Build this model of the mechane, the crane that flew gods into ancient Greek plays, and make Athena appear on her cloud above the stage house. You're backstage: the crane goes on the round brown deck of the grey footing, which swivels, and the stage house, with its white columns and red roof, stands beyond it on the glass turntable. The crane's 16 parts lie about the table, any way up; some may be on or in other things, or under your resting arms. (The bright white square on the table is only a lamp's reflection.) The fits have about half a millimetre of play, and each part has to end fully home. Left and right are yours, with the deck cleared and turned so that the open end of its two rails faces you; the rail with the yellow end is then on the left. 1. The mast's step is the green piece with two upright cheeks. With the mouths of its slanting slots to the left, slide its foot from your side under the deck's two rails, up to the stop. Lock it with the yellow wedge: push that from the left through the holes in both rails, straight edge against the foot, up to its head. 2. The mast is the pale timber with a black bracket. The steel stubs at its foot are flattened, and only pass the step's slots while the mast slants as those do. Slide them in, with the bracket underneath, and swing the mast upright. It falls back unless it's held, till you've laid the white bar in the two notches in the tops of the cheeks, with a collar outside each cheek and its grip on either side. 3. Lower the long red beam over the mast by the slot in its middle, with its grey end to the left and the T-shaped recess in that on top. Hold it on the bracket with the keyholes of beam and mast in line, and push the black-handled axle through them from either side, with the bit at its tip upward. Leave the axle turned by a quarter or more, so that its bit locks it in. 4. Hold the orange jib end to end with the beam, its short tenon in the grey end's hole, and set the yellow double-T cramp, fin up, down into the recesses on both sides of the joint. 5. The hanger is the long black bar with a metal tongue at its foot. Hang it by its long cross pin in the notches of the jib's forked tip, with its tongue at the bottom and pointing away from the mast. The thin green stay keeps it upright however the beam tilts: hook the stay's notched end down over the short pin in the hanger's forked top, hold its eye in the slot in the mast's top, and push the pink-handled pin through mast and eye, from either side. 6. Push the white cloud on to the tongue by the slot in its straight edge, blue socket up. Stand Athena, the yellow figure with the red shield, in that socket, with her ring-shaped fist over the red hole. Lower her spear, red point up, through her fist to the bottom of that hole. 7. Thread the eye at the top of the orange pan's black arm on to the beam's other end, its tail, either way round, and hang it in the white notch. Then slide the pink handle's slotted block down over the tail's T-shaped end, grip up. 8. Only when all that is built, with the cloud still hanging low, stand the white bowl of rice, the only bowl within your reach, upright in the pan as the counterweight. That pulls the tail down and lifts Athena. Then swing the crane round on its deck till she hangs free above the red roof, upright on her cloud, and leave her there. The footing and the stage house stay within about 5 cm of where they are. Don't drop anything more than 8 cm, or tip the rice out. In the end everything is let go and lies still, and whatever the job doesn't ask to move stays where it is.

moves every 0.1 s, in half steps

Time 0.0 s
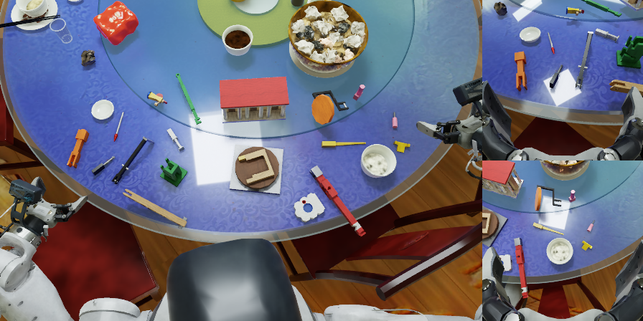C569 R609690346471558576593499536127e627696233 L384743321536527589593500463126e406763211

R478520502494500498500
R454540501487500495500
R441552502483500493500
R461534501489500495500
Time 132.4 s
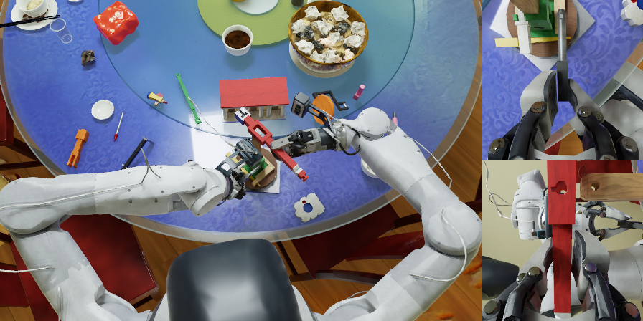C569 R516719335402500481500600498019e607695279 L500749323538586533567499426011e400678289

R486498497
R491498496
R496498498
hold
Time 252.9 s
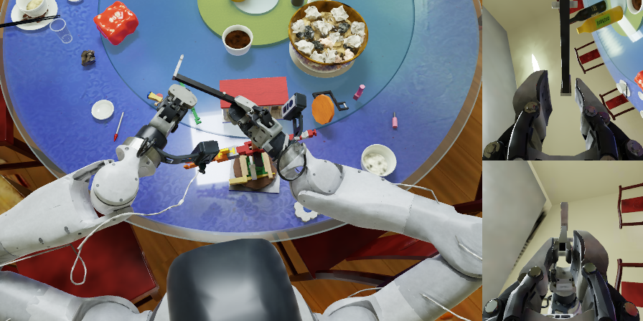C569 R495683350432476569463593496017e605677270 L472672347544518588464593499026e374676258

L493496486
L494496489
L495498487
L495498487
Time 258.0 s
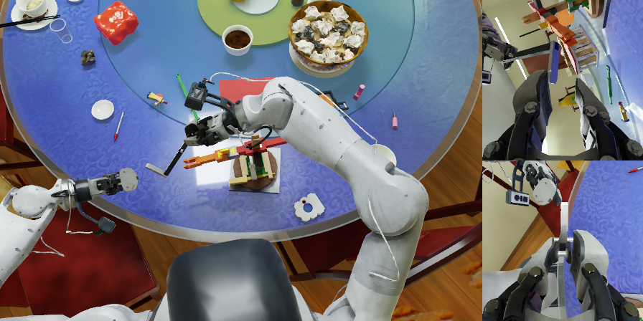C569 R465714338414549484510545589017e568670288 L433738323593521530473595517026e364697230

R476522495524480478490
R476522495524480478490e459506509
R476520496526480478490e461510510
R473518493523480481490
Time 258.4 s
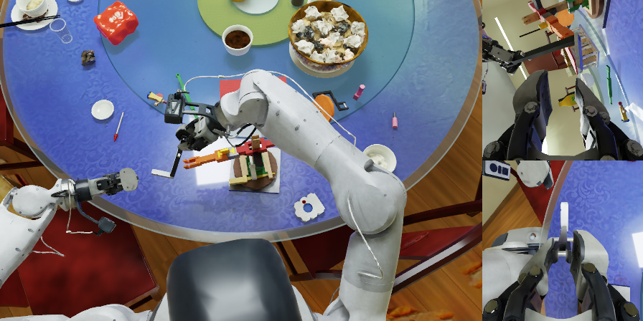C569 R460719337427566483502527596017e559671290 L433738323593521530473595517026e364697230

R473520491524480479490
R476522495524482478490
R476520495524482478490e454508501
R478522495524480478490e457514504
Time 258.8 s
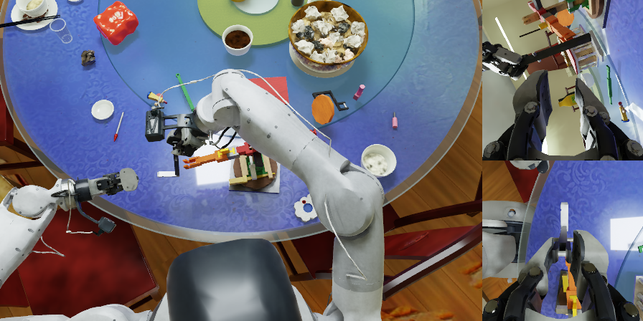C569 R456724335442580487491510599017e549671289 L433738323593521530473595517026e364697230

R477530493518482482490
R485540494517486485490
R494536498511490489490
R503530497505494493490e505520513
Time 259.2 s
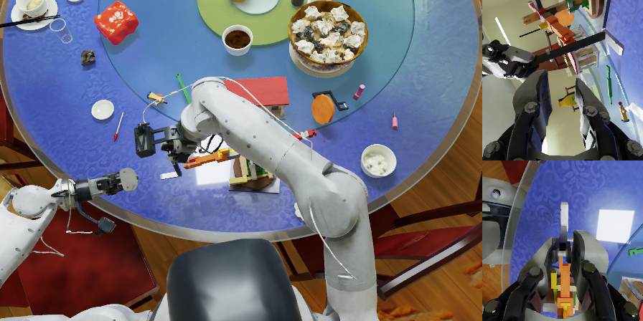C569 R454731335451587490482500598017e543672289 L433738323593521530473595517026e364697230

R506526502e518526518
R503520497
R503518497
R504516500
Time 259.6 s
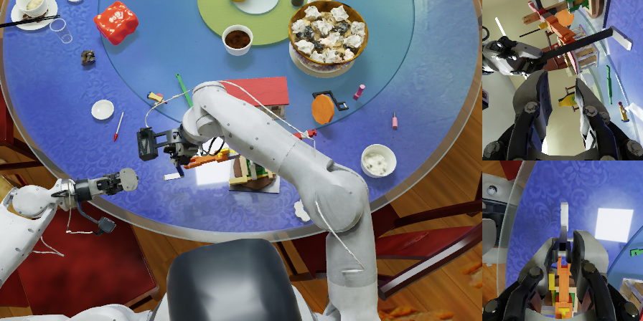C569 R454735334452587490481500598017e546676292 L433738323593521530473595517026e364697230

R506516500
R506516502e514518512
R506514502e514520512
R502510496
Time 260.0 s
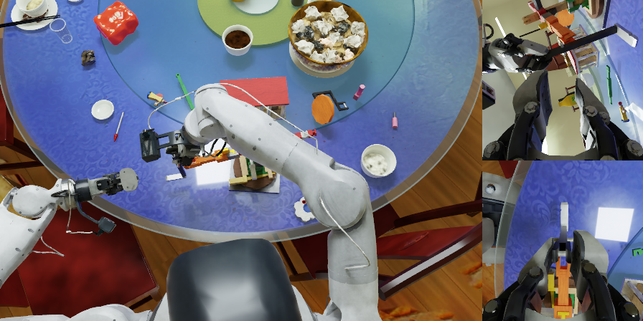C569 R455737335452587490481500598017e547678293 L433738323593521530473595517026e364697230

R501506498
hold
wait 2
R504502502
R506500502499502502490
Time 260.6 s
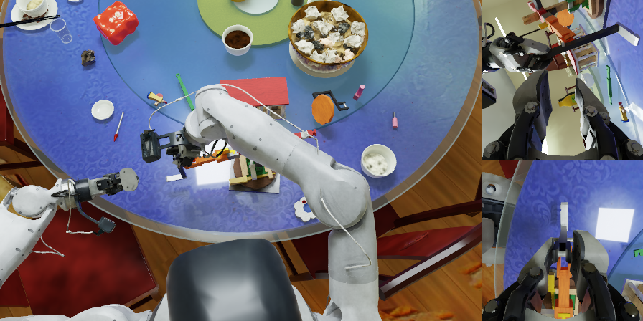C569 R455738335451587490481501598017e548678294 L433738323593521530473595517026e364697230

R507500503
R510500502
R510502502
R510500502
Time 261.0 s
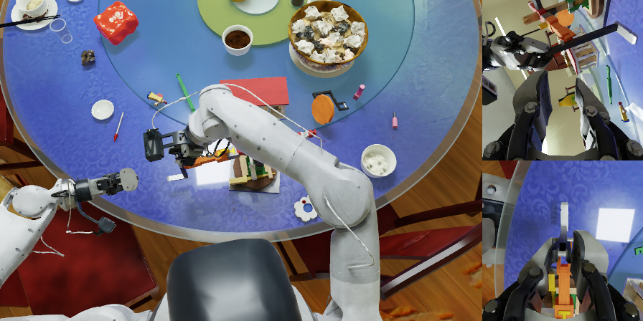C569 R457738335451586490482501598017e550678294 L433738323593521530473595517026e364697230

R512500503
R514500503
R512500503
R512500503
